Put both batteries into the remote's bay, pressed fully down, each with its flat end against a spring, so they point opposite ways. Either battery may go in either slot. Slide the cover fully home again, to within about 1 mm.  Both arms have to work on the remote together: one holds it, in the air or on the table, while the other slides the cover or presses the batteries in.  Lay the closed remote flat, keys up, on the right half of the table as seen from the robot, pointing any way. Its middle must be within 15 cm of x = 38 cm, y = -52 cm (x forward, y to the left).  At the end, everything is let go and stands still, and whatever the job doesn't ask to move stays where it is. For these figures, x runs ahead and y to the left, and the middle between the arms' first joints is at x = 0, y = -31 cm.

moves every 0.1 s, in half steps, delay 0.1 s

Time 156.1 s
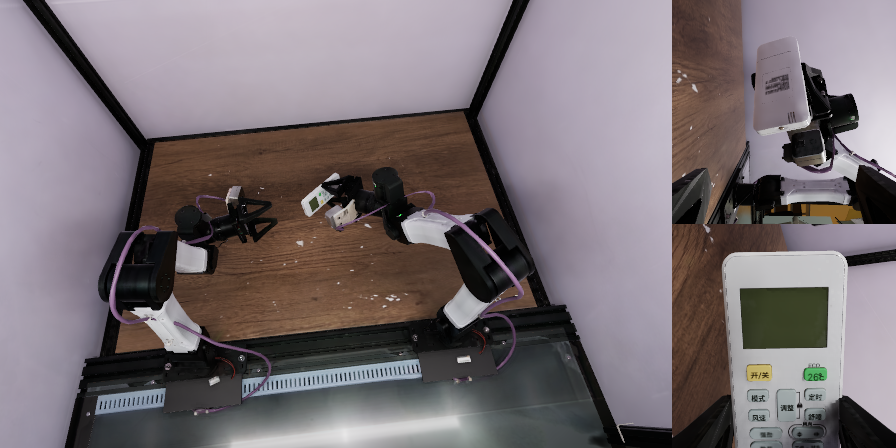C562 R491692375415531543479406527053 L458688359595500531500400501074

R565570495449512450490 L499504494
R567568494449510450490 L496506496
R568568490449508450490 L498506500
R568572486447508450490 L498506502
R569584482443506449490 L500504502
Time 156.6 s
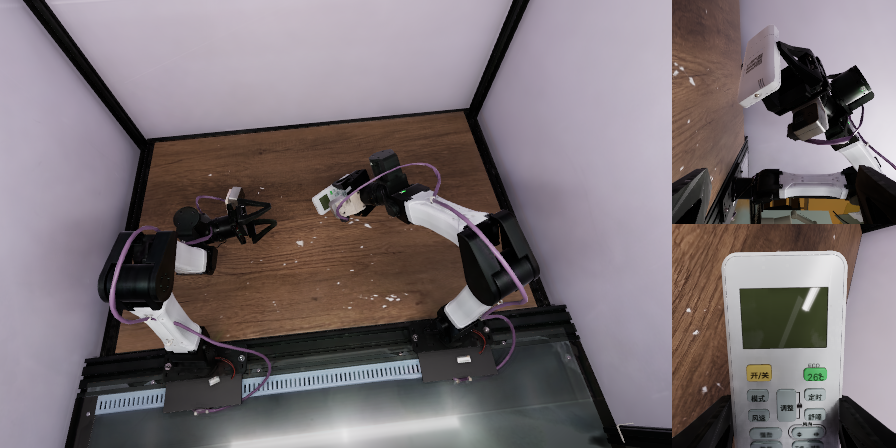C562 R499697378430560540462422550053 L458688357596499530499400501074

R571592476439504449490 L500504502
R574592472437502451490 L500504502
R574586470439502453490 L500504502
R574580468439500453490 L500504502
R573576464437498455490
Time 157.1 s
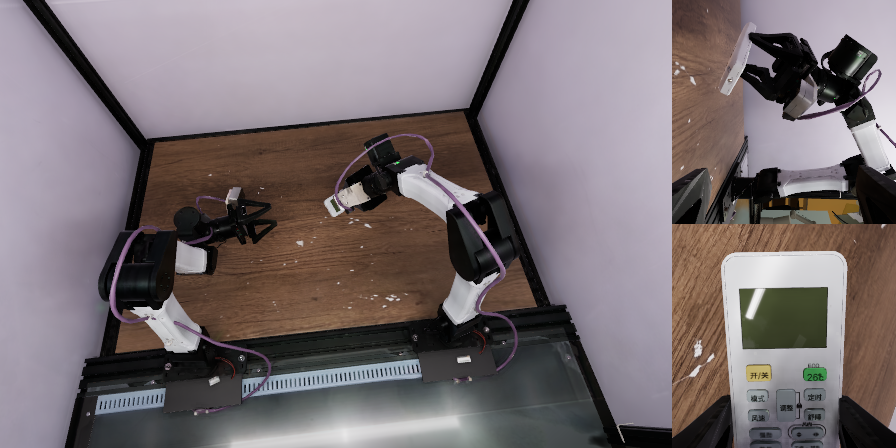C562 R507706381451583524449449569053 L458689358596500529499400502074

R573574462437498455490
R575574456435496456490
R570572452440496463490
R562568449445496470490
R554558446452496476490
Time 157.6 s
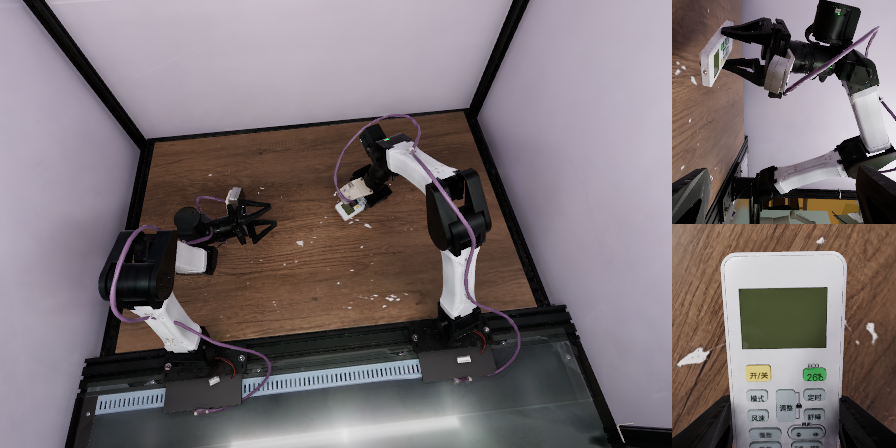C562 R515717383471596502442481579053 L458689358596500529499400502074

R542546448464496484490
R531538455471496489490
R527534459477496493490
R525536459477496493490
R525540461476496495490
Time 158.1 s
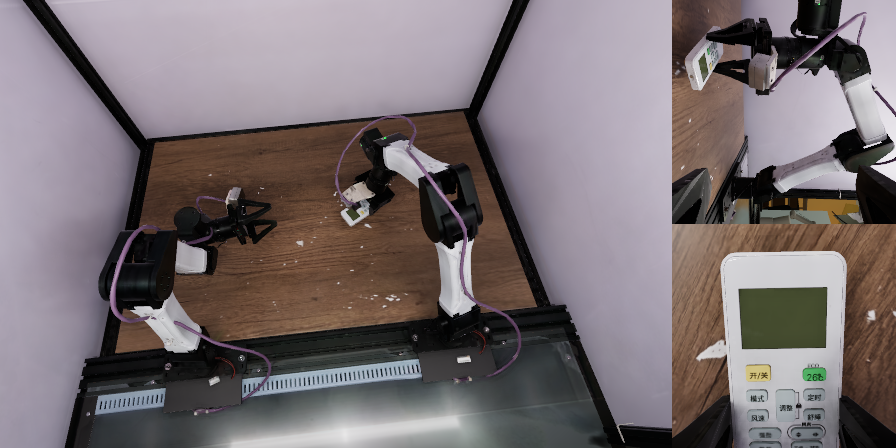C562 R518722382477597494440491580053 L458689358596500529499400502074

R525538459476498495490
R523538458476498495490
R523538458478498496490
R523538458478498496490
R523536458478498496490
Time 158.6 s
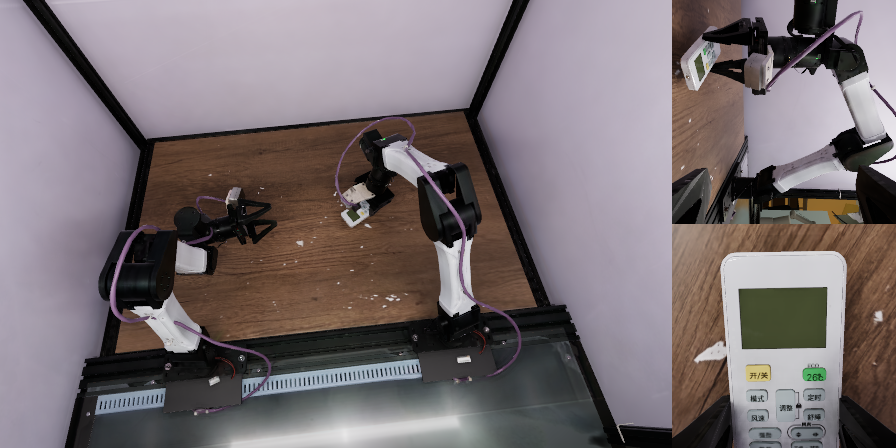C562 R518723382478597494440492580053 L458689358596500529499400502074

R523534458476498495490
R523532458478498496490
R523530458476498495490
R523530458478498496490
R521526460478498496490
